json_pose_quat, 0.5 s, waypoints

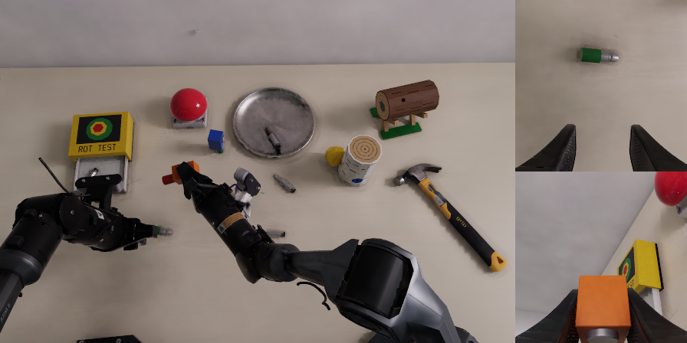R 341 133 156, 79 60 -9, 9 -26 -96, 28. L 219 238 132, 13 -20 -97, -6 -98 20, 37. Camera 1 1 876, 43 0 -90, -2 -100 0
{"right": {"position": [0.341, 0.133, 0.156], "rotation": [0.561, -0.697, 0.240, -0.377], "gripper": 0.028}, "left": {"position": [0.219, 0.238, 0.132], "rotation": [0.100, 0.992, -0.023, 0.067], "gripper": 0.037}}

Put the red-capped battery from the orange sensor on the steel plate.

{"right": {"gripper": 0.017}, "left": {"position": [0.265, 0.230, 0.137], "rotation": [0.145, 0.929, -0.326, 0.104], "gripper": 0.039}}
